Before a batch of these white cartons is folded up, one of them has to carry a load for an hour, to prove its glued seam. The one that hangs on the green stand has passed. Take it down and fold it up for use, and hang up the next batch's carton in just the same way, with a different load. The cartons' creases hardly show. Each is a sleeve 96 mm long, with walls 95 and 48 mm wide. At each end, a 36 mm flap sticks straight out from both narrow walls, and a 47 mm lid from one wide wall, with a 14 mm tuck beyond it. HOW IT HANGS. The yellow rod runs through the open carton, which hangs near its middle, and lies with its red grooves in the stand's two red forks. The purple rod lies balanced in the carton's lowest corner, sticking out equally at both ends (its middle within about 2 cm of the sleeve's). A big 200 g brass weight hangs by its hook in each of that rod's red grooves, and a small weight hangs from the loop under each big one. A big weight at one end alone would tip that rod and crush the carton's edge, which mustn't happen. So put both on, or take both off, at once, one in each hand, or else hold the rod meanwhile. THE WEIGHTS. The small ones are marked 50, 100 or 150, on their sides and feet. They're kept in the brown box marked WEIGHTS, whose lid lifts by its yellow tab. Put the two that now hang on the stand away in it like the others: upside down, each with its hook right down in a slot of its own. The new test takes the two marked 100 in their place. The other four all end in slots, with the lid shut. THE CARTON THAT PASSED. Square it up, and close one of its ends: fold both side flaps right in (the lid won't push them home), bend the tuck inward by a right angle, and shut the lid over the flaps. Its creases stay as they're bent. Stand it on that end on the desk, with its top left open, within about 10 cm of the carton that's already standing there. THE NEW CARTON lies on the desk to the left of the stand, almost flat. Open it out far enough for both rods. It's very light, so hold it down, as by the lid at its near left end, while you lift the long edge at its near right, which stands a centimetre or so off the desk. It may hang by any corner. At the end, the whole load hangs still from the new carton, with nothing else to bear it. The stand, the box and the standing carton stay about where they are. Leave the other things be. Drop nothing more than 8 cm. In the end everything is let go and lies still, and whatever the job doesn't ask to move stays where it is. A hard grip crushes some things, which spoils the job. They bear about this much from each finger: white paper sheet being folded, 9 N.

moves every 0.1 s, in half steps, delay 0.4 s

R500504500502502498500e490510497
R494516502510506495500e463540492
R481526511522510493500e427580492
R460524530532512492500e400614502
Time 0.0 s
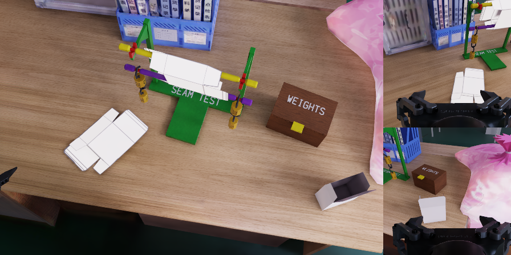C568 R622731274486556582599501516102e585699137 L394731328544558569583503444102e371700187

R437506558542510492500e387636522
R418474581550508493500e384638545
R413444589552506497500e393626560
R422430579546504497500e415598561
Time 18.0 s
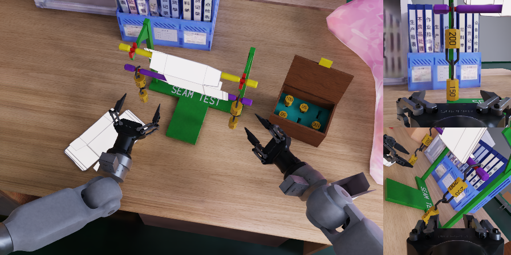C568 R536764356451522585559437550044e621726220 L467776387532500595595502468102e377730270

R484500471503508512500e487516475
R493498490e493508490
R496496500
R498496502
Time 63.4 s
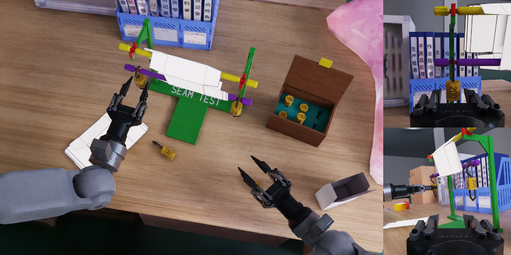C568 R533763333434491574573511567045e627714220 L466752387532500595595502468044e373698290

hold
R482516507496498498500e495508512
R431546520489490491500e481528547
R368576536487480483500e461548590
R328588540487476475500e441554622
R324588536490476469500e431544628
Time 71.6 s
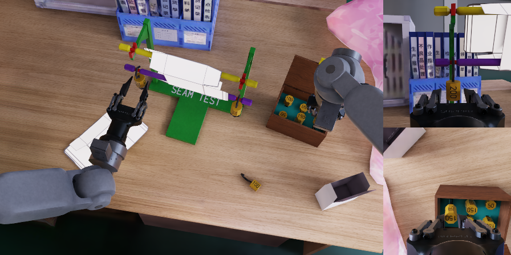C568 R587765363515598514408508539023e607662274 L466752387532500595595502468044e373698290

R498506502
R498514500
R500520498
R500522496
R500520496
R500518498
R500518498e492496506
R500516498e492494506
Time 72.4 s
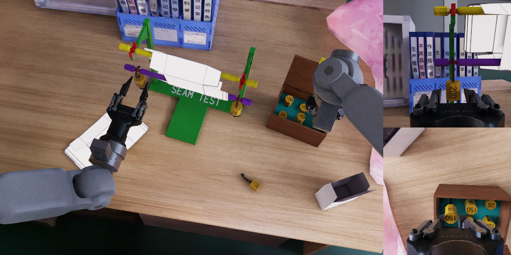C568 R587768364515598515408508539023e607662274 L466752387532500595595502468044e373698290

R502512498
R502508500
R502512498
R500514498
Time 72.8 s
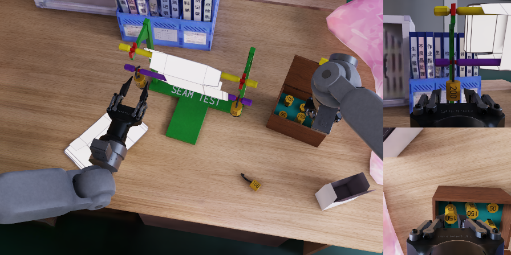C568 R587771363515598514408508539023e606663275 L466752387532500595595502468044e373698290

R500516496
R500514498
R502514498e492496504
R502514498e492494506
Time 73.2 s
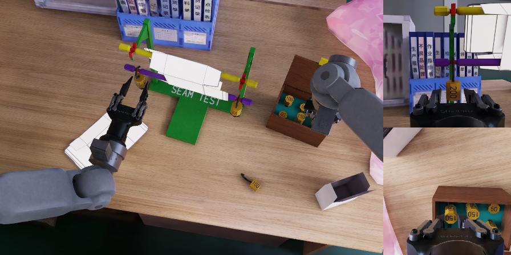C568 R587772363515598515408508539023e606663275 L466752387532500595595502468044e373698290

R502510498
R500506500
R500506498
R500504498
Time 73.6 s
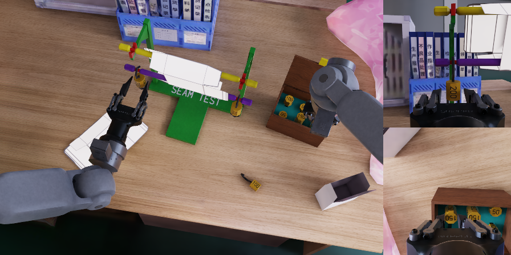C568 R588775363515598514408508539023e605663276 L466752387532500595595502468044e373698290

R500504498
R500504498
R500504498
R500504498
R500504498
R500504498
R500504498
R500504498
R500504498
R500504498
R500504498
R500504498500500500514
R500504498500500500506
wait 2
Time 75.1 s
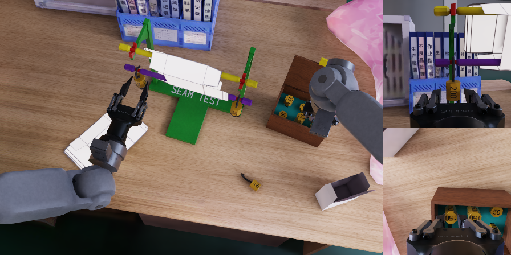C568 R588775364515598515408508539023e605663276 L466752387532500595595502468044e373698290

hold
hold
hold
hold
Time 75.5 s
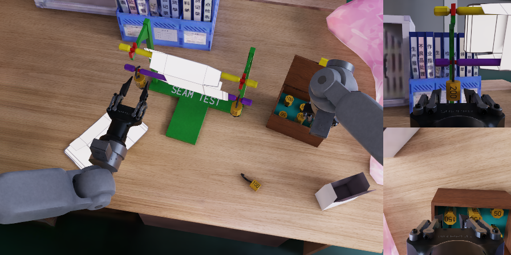C568 R588776363515598515408508539029e605663276 L466752387532500595595502468044e373698290

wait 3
R500486500e502494498
R498462500e504484492
R498454502e504482492
R498472504e502490496
R500494498
R500502496
hold
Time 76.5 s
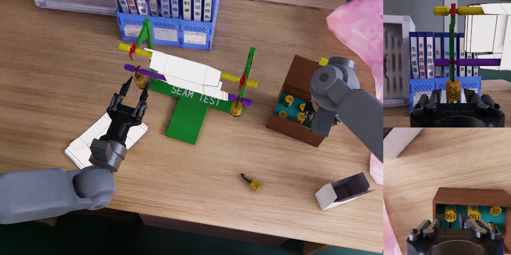C568 R587770364515598515408508539029e605662275 L466752387532500595595502468044e373698290

hold
hold
R493502510e492504508
R472504544502502506500e474514528
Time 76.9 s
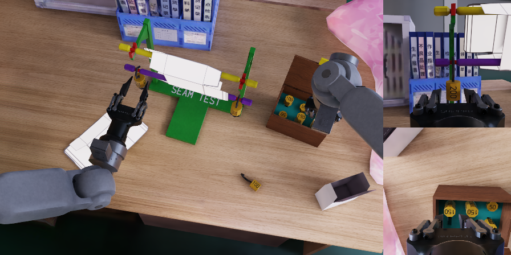C568 R587769364515598515408508539029e605661276 L466752387532500595595502468044e373698290

R444506579507502514500e455526547
R429506596509502516500e443534553
R433506586507504516500e443534549
R451506559505504512500e458526532
R481504527e481512513
R494502508
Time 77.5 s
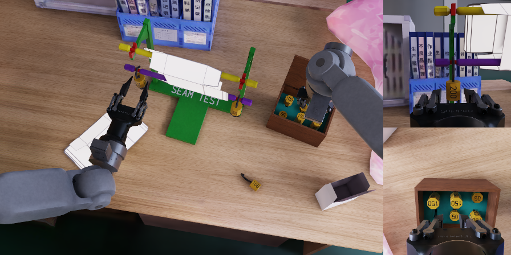C568 R578770376508598518409500540029e599664281 L466752387532500595595502468044e373698290

R496500502
hold
hold
hold
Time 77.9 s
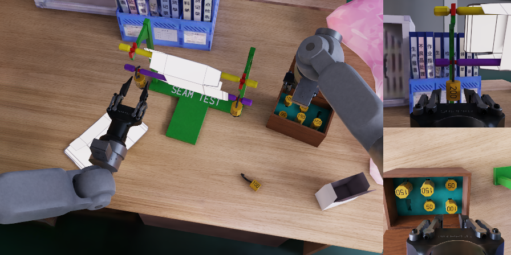C568 R573771383503598520409494542029e593668286 L466752387532500595595502468044e373698290

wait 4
R500506498
R498512498
R500514498
R500510498
R500508498
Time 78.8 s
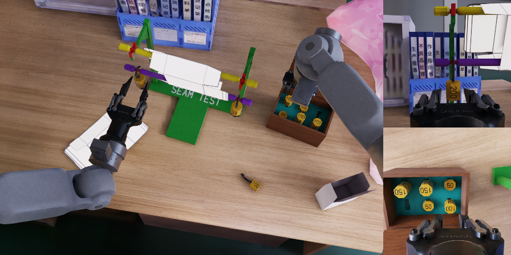C568 R572771383503598520409494542029e593668286 L466752387532500595595502468044e373698290

R500510500
R500512500
R500512500
R502508500
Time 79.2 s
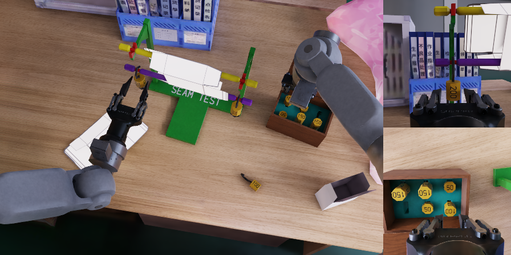C568 R572773383503598520409494542029e593669287 L466752387532500595595502468044e373698290

R502510500
R502506500
R502506500
R504508502
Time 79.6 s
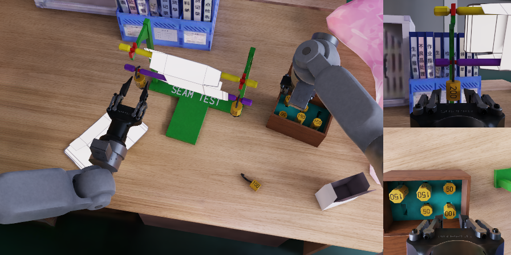C568 R571775383503598520409494542029e592670287 L466752387532500595595502468044e373698290

R504510500
R504508500
R502504500
hold
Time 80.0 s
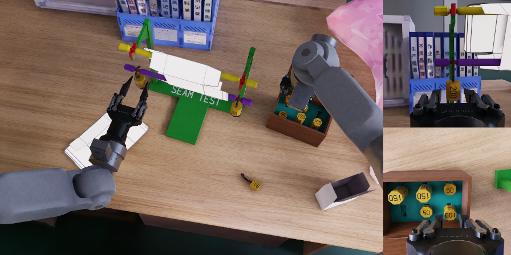C568 R571777383503598520409494542029e592671287 L466752387532500595595502468044e373698290

hold
hold
R502500500500500498492
R502500500500500498492
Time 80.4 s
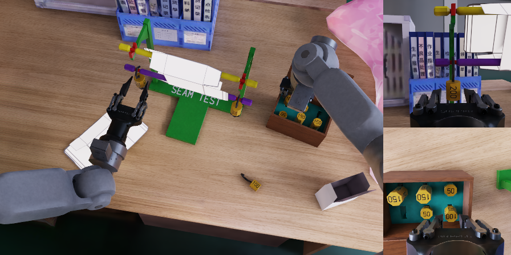C568 R572778383503598520409494542029e592671287 L466752387532500595595502468044e373698290

R500500500500500500484
R502500500500500500485
R502500500500500500492
R502500500500500500492
R500500500500500500492
hold
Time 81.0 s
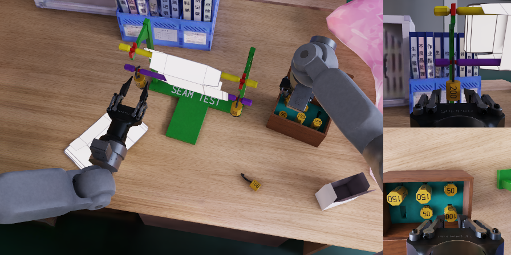C568 R572778383503598520409494542023e592671287 L466752387532500595595502468044e373698290

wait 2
R502472500e506486496
R506418500e513460485
R506398502e515450481
R504434506e509468487
R498482500
